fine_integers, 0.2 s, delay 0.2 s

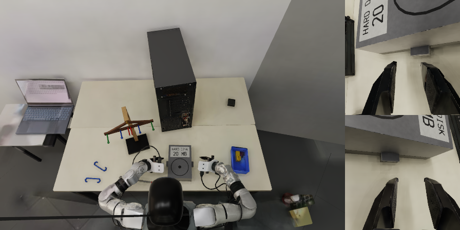R 295 -170 56, 50 57 -65, 84 -14 53, 31. L 295 47 51, 43 -62 -65, -83 2 -56, 29. Camera -83 -37 1147, 53 2 -85, -1 -100 -3
29492,-16973,5630,-19521,-20405,-13021,3132,29532,4688,5093,17434,-21985,12835,2907

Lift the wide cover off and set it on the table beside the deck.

29482,-15462,5611,-18128,-21475,-13212,3186,29539,4689,5100,17440,-21984,12829,2800
